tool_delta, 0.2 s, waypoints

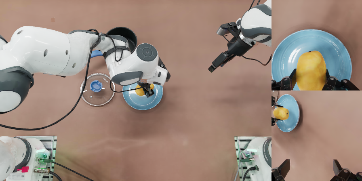R 332 865 391, -41 86 -29, 70 50 50, 86. L 28 988 343, 0 100 0, 47 0 -88, 56. Camera 1049, -1 95 32, 100 1 0

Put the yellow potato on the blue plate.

R500500500500500500501 L498500499500500500460
